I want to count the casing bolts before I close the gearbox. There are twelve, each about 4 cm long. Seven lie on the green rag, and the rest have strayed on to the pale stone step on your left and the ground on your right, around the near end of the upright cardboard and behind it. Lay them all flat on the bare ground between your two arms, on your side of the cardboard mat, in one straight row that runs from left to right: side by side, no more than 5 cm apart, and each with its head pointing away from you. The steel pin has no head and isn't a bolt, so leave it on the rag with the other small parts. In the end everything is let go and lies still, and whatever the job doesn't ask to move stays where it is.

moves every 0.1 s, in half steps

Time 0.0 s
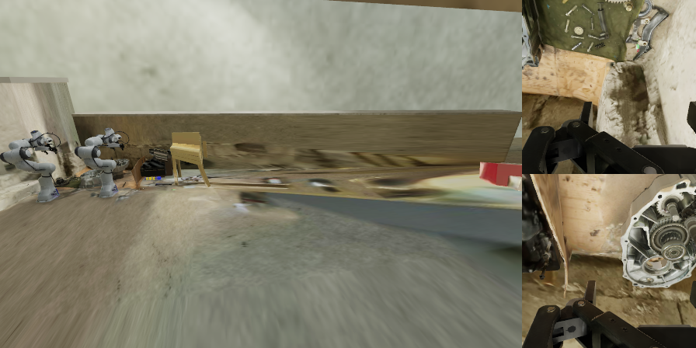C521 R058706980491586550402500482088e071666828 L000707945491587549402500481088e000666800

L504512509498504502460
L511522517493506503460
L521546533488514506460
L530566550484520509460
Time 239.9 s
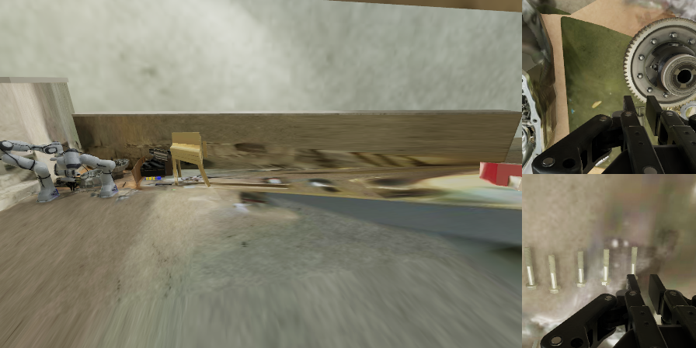C521 R000799895484599500403484481017e034681822 L000757943500600500402500481017e000663835

R556370504498504489500
R587368507498504483500
R605374509497506479500
R606394512497504477500
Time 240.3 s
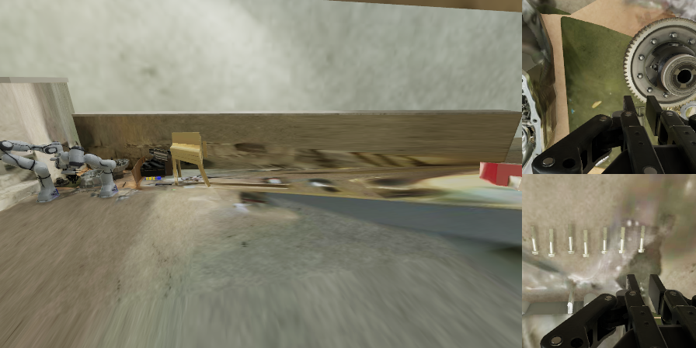C521 R000779899490600501402491480017e046675822 L000757943500600500402500481017e000663835

R599410516499504479500
R577434515500504482500
R560450516504504484500
R541470511505504489500
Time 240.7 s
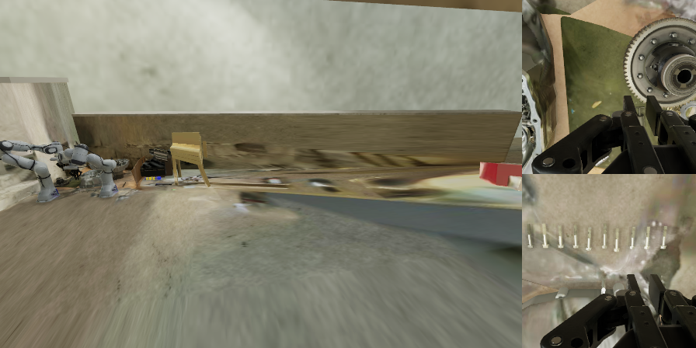C521 R000769901497600498402496480017e053672823 L000757943500600500402500481017e000663835

R529482507506504491500e521504497
R523490505506504493500
R522492503508504494500
R520492502506506493500
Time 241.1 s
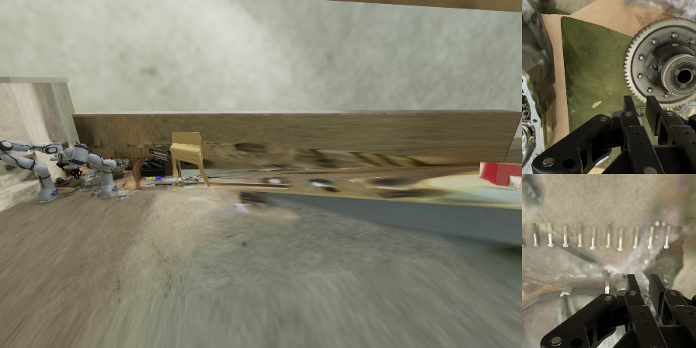C521 R000768901498600498402498480017e054671824 L000757943500600500402500481017e000663835

R518490504506506493500
R514492503505504495500
R510494502
R505496503
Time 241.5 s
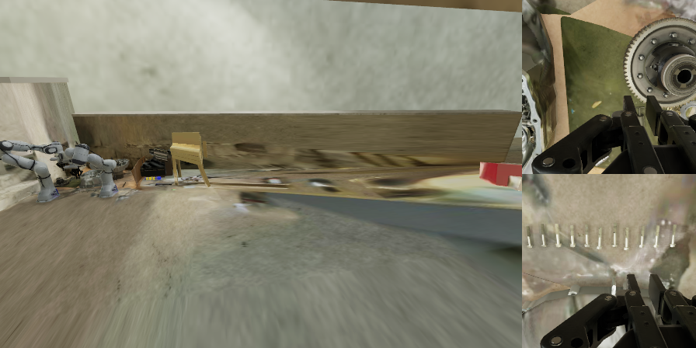C521 R000767901500600500402500481017e056671824 L000757943500600500402500481017e000663835

R503498503
R501498504
hold
hold
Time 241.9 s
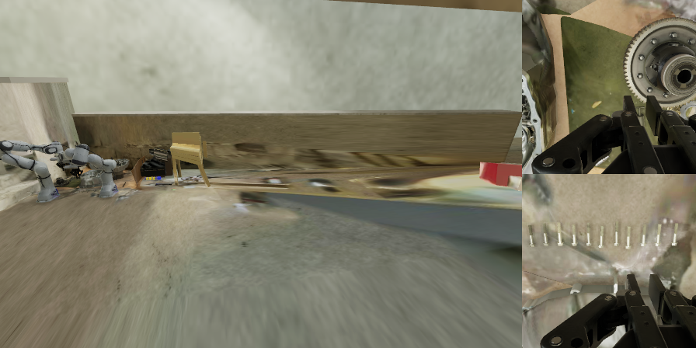C521 R000767901501600501402501482017e056672823 L000757943500600500402500481017e000663835

hold
hold
hold
hold
